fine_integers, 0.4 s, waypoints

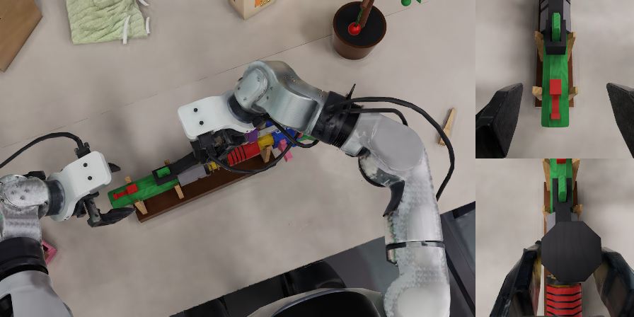R 327 29 159, -7 61 -79, 100 8 -2, 37. L 307 169 149, 3 -70 -71, -100 -8 3, 66. Camera 66 65 940, 28 -10 -96, -33 -94 0
32701,2893,15940,-17555,-18859,-5837,3661,30660,16935,14872,18467,-16819,7185,6563

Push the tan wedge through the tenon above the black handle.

33026,557,19009,-17514,-18821,-5838,3708,30675,16941,14902,18461,-16824,7176,6568
